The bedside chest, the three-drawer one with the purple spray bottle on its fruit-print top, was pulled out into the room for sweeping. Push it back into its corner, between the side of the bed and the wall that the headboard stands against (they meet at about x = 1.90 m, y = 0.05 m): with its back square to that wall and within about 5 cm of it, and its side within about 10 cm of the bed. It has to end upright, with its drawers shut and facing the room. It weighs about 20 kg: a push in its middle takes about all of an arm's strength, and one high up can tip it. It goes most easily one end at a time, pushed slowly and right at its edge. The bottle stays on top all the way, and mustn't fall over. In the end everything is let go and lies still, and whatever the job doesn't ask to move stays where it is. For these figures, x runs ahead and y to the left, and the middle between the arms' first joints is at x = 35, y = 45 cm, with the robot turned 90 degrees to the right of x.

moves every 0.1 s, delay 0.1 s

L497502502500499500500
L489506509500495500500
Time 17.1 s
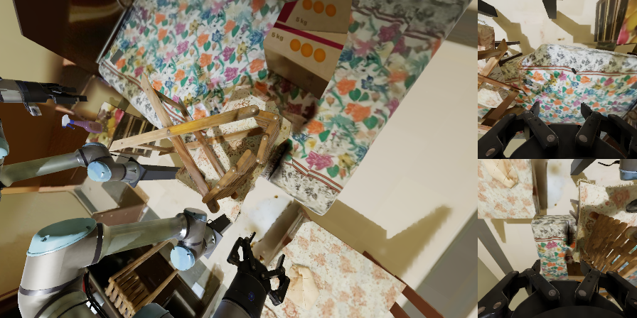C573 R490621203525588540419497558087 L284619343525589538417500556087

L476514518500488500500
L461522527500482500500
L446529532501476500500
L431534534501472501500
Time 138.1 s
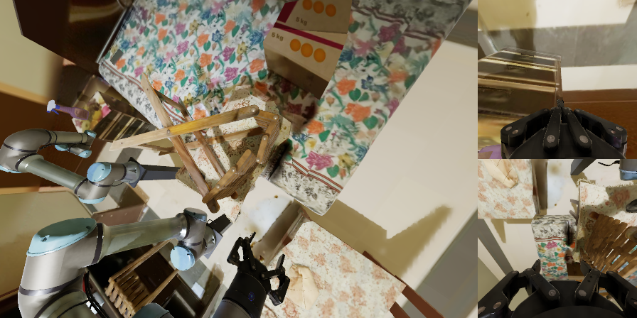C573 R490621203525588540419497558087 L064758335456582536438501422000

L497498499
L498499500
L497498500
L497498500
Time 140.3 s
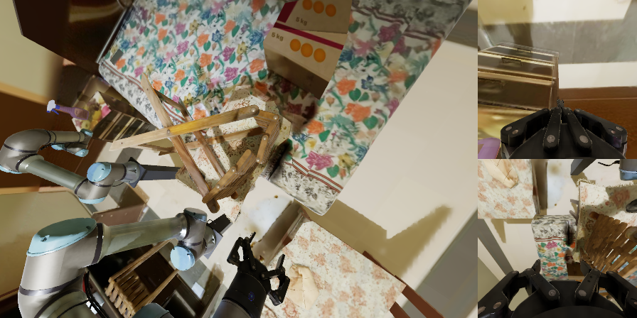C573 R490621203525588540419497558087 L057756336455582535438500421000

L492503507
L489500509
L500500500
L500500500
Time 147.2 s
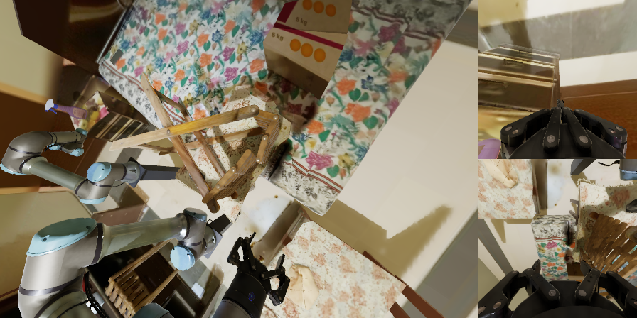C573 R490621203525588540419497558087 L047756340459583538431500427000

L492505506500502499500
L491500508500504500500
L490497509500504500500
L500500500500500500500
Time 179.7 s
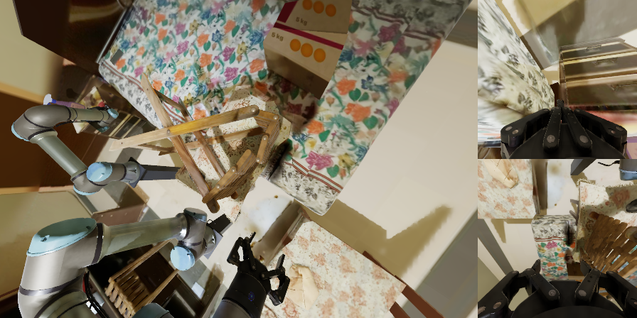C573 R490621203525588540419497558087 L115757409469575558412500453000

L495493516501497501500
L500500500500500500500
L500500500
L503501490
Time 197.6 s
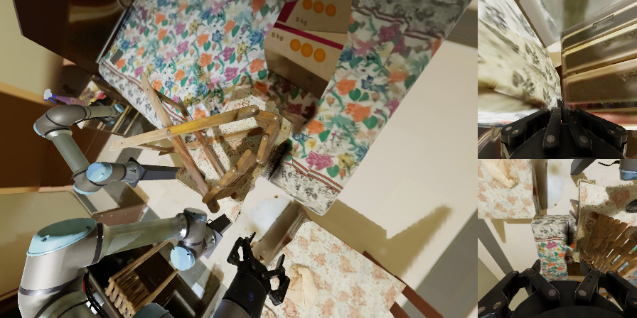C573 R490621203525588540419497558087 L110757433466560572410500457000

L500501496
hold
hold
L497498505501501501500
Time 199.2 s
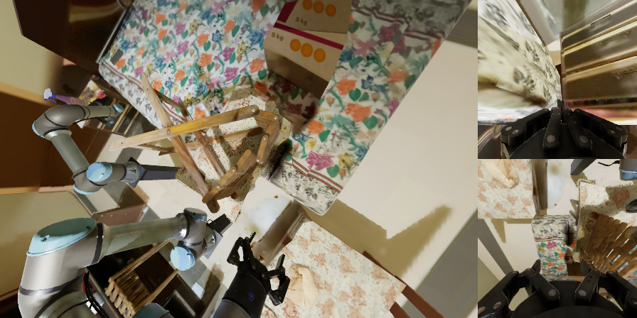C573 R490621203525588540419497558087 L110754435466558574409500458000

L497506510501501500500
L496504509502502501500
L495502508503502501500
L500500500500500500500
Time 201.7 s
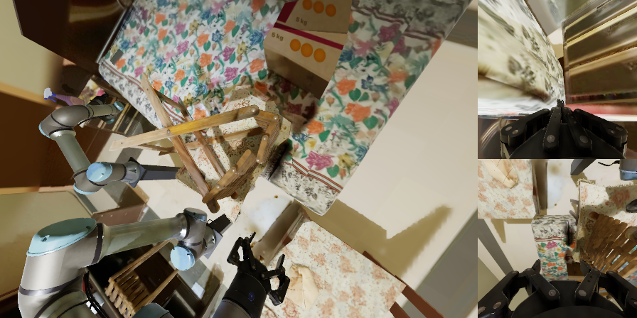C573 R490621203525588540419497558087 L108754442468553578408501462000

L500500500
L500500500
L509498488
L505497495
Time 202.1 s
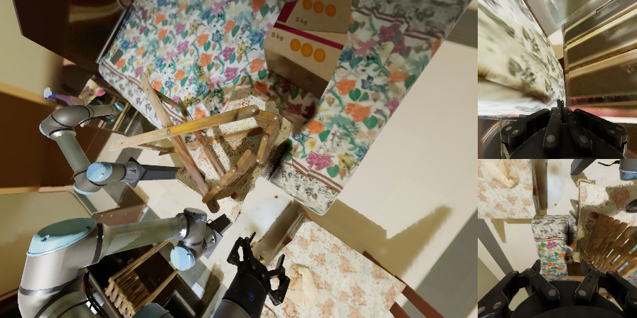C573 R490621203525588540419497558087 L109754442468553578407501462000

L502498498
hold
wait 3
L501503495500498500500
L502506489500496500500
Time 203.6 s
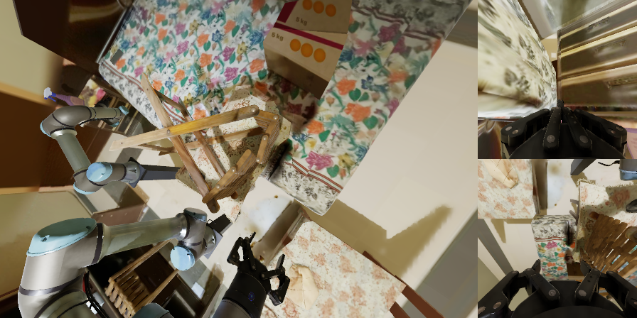C573 R490621203525588540419497558087 L108759432457551574413500450000

L495512492499496500500
L493513492500496500500
L491515491500494500500
L490515490500494500500
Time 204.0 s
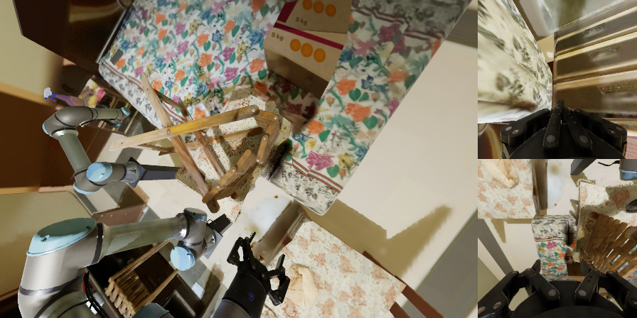C573 R490621203525588540419497558087 L106762430453551572416500445000

L489514490500494500500
L493512493500496500500
L490511494500496500500
L489510496500496500500
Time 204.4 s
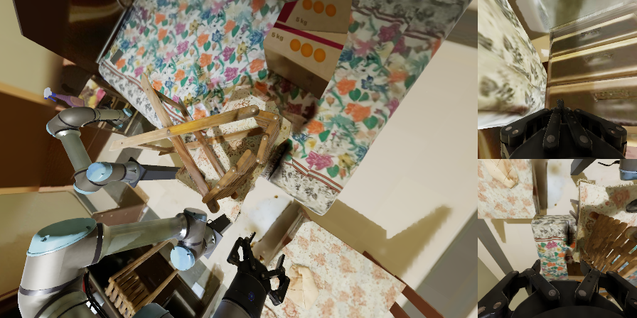C573 R490621203525588540419497558087 L102765427448550569420500440000

L486511497500496500500
L488511497500497500500
L489510497499497500500
L492509497
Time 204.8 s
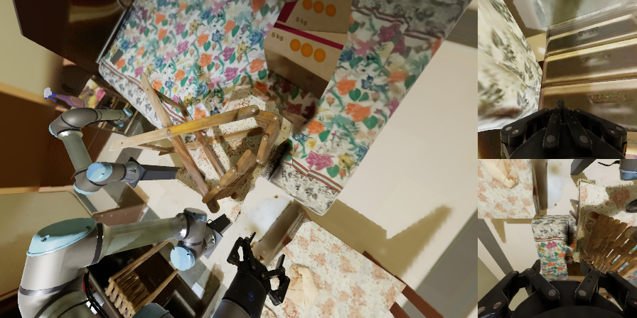C573 R490621203525588540419497558087 L098767427445550567423500437000

L493507499
L494505501
L494504502
L494505502
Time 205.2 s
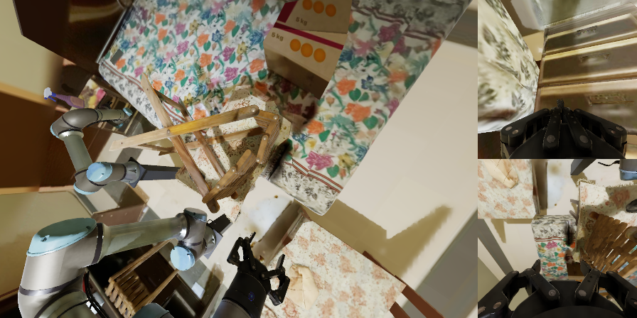C573 R490621203525588540419497558087 L095768428444550566424500435000

L496505500
L497505500
L497505500
L496505501
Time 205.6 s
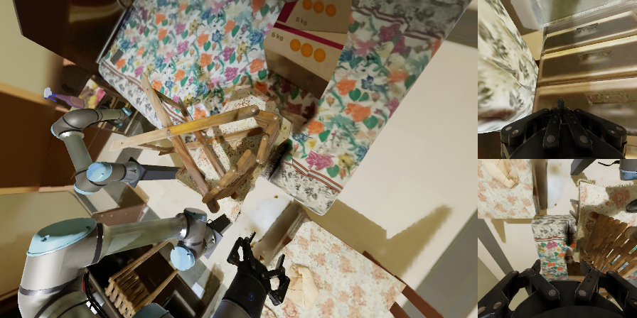C573 R490621203525588540419497558087 L093768429444550566424500435000

L496505500
L497505500
L497505500
L498505500
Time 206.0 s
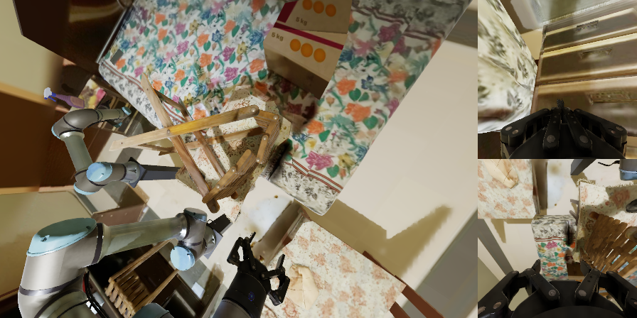C573 R490621203525588540419497558087 L092768430444550566424500435000

L498505500
L498505500
L498505499
L498505499
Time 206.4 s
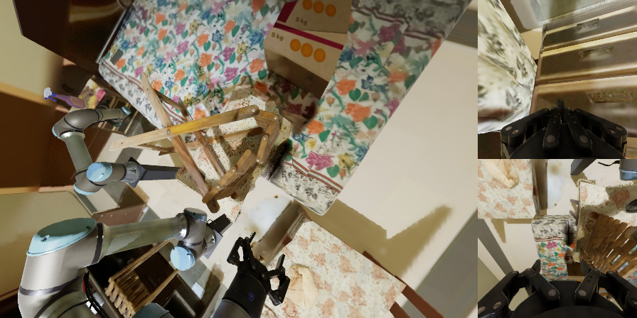C573 R490621203525588540419497558087 L091768431444550566424500435000

L498505499
L498505499
L498505499
L498505499
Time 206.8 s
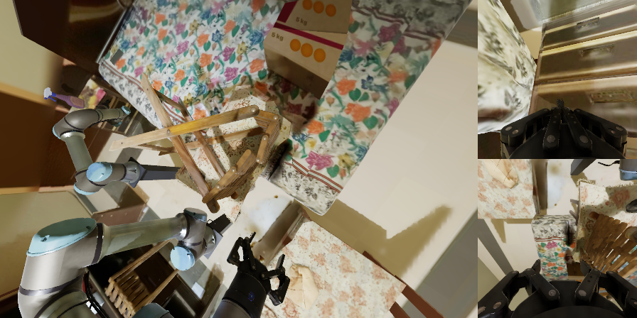C573 R490621203525588540419497558087 L090768431444550566424500435000

L498505499
L498505499
L498505499
L498505499
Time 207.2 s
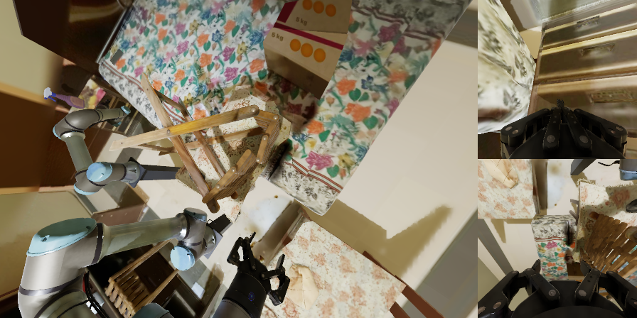C573 R490621203525588540419497558087 L089768432444550566424500436000

L500500500
L500500500
L505503494
L502499498
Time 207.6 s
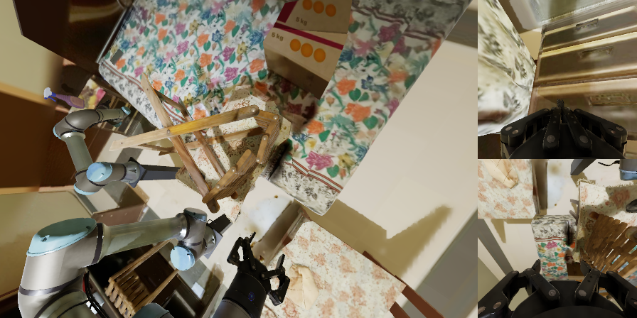C573 R490621203525588540419497558087 L090769430444551566424500435000

L501498500
hold
hold
L505501497
L509503494
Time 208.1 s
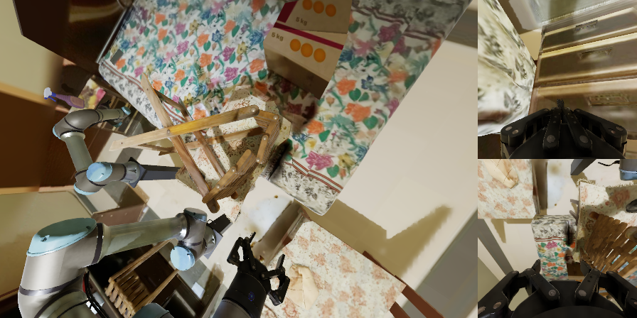C573 R490621203525588540419497558087 L090769430444551566424500435000

L513505492
L512505492
L512505493
L509508495
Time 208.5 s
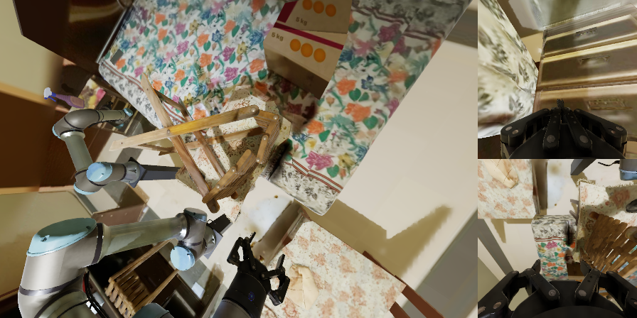C573 R490621203525588540419497558087 L095771427444551566424500435000

L507511496
L505516496
L506521495
L506521496
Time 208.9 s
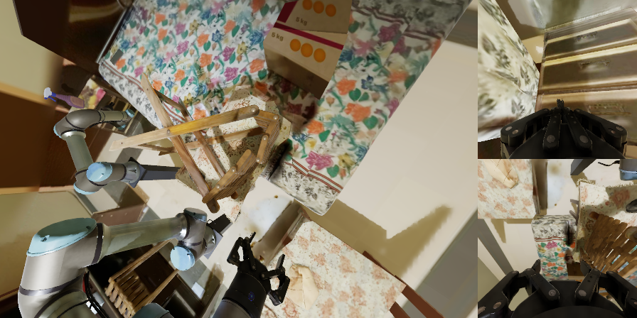C573 R490621203525588540419497558087 L097774426444550566424500435000

L505520496
L504521496
L504521497
L504522497
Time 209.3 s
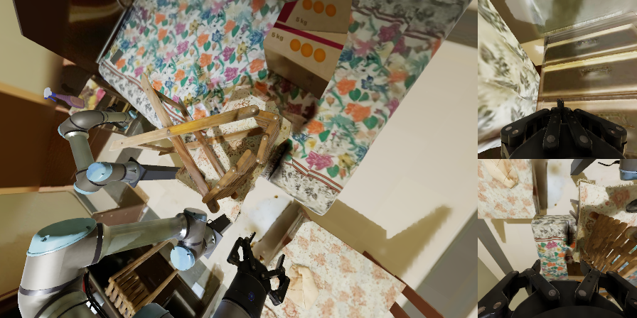C573 R490621203525588540419497558087 L098779425444550566424500435000

L504522497
L503520497
L502520498
L501520499
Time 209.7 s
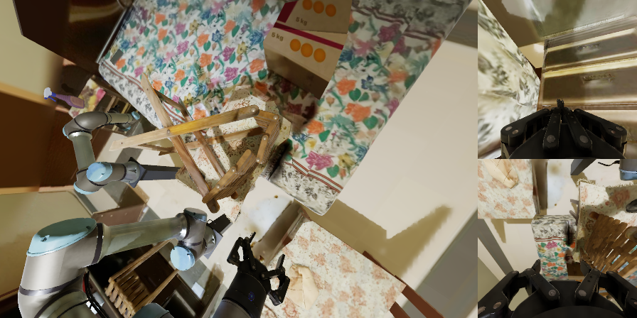C573 R490621203525588540419497558087 L099785425444550566424500435000

L501522499
L501522498
L501523498
L501518498
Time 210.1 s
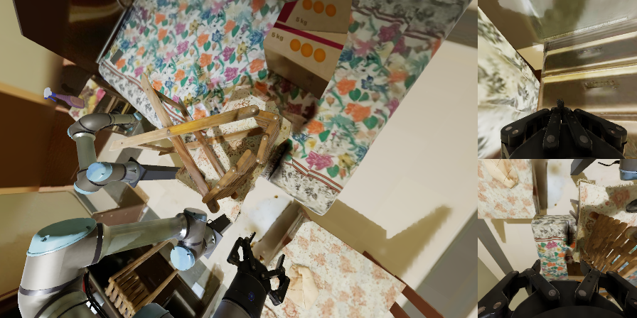C573 R490621203525588540419497558087 L098791425444550566424500435000

L498517500
L495515502
L493517503
L494516501
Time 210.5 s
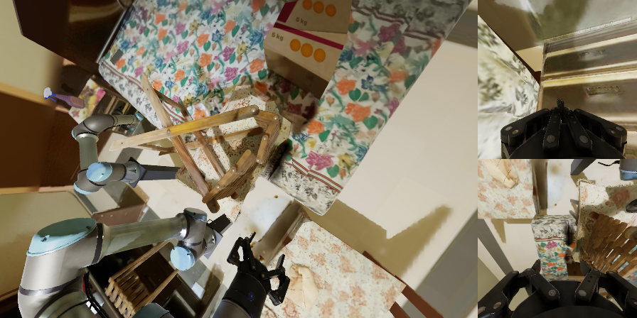C573 R490621203525588540419497558087 L097795426444550566424500435000

L495515501
L497512499
L497508500
L496506500
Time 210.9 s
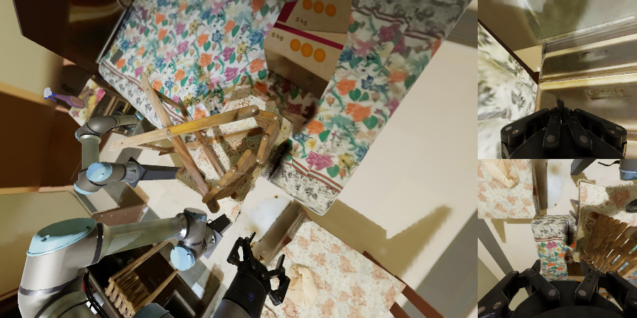C573 R490621203525588540419497558087 L095798428444550566424500435000

L494506501
L494507501
L497506499
L497506499
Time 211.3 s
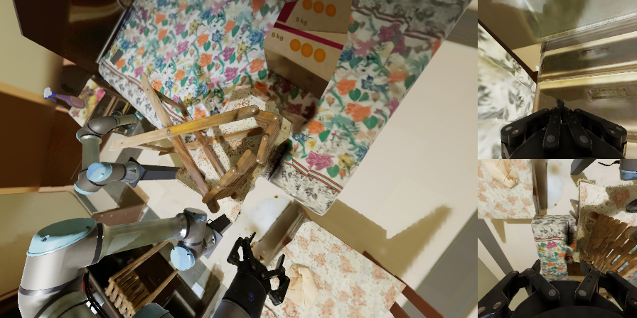C573 R490621203525588540419497558087 L093798429444550566424500435000

L497506499
L496505501
L497506500
L497506499
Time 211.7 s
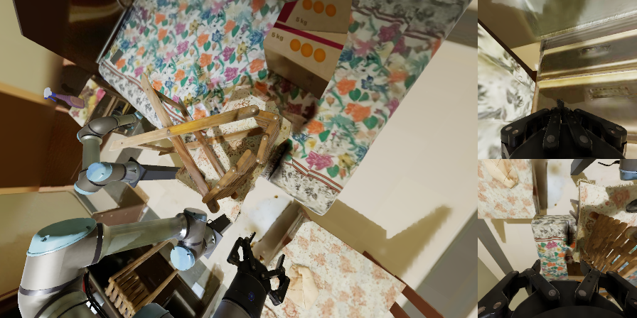C573 R490621203525588540419497558087 L092798430444550566424500435000

L497506499
L498506498
L498506499
L498506498
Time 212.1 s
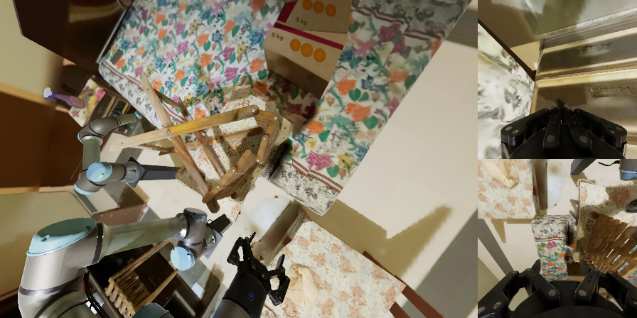C573 R490621203525588540419497558087 L091798431444550566424500435000

L498506498
L499506498
L498506498
L498506498
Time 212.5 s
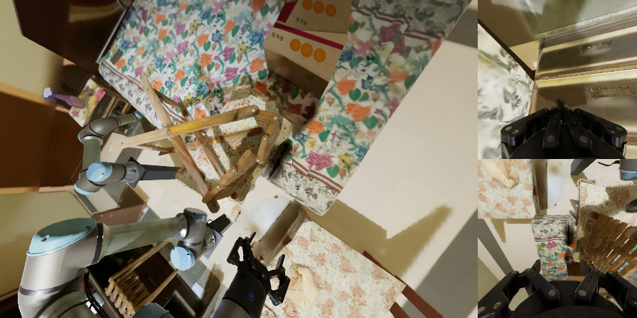C573 R490621203525588540419497558087 L090798432444550566424500435000

L498506498
L499506498
L498506498
L500500500
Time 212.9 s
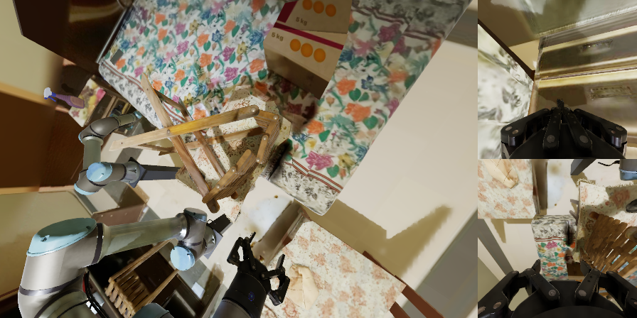C573 R490621203525588540419497558087 L090798432444550566424500436000

L500500500
L502500496
hold
hold
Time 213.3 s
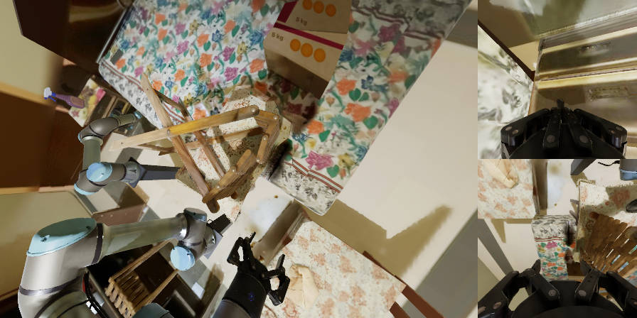C573 R490621203525588540419497558087 L090798431444550566424500435000

hold
hold
L504503497
L509506494499500499500
L512508492498500498500
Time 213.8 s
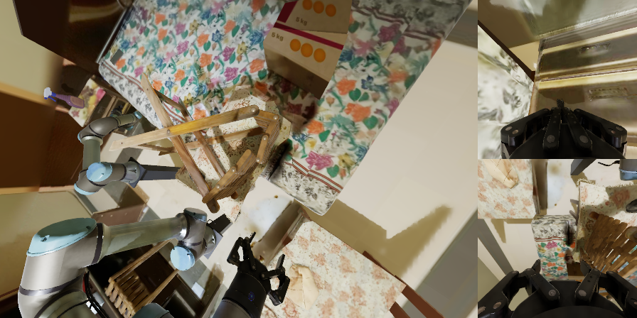C573 R490621203525588540419497558087 L091798431444551566424500435000

L512507492498500498500
L511507492498500498500
L509511493498500498500
L506513495497500497500
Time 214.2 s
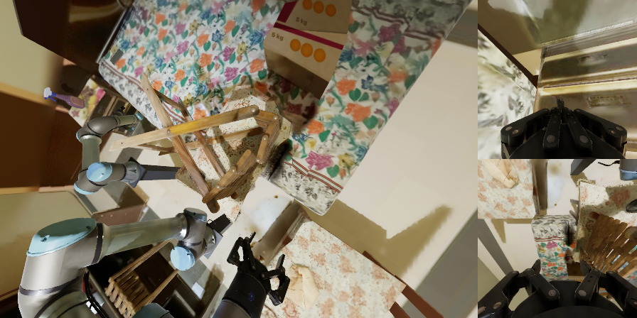C573 R490621203525588540419497558087 L095801428446554564424500435000

L504516496496500497500
L505520495495500496500
L505520495496500496500
L505517495497500497500
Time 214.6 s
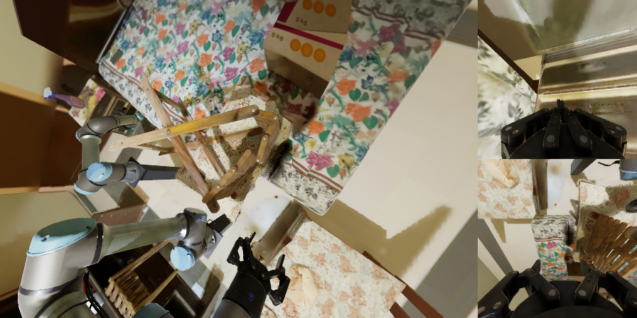C573 R490621203525588540419497558087 L096806427448558562424500435000

L504518495496500497500
L502520496495500496500
L502523496495500496500
L501523497496501496500
